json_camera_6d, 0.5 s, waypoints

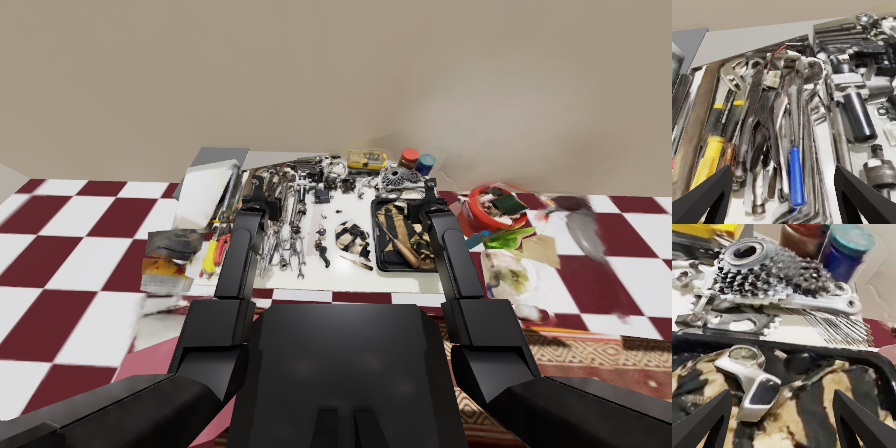R 286 -69 648, 7 -41 91, 99 -11 -13, 64. L -230 -83 638, -5 -48 88, 99 7 10, 64. Base. Camera 636, -1 -50 -87
{"right": {"position": [0.286, -0.069, 0.648], "rotation": [-0.147, -0.907, -0.395, 0.986, -0.105, -0.126], "gripper": 0.064}, "left": {"position": [-0.230, -0.083, 0.638], "rotation": [0.113, -0.875, -0.470, 0.992, 0.073, 0.102], "gripper": 0.064}, "base": [0.000, 0.000, 0.000]}

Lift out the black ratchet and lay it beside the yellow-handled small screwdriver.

{"right": {"position": [0.158, -0.045, 0.631], "rotation": [-0.519, -0.811, -0.269, 0.820, -0.561, 0.110], "gripper": 0.042}, "left": {"position": [-0.173, 0.013, 0.592], "rotation": [0.114, -0.780, -0.615, 0.985, 0.170, -0.033], "gripper": 0.050}, "base": [0.000, 0.000, 0.000]}
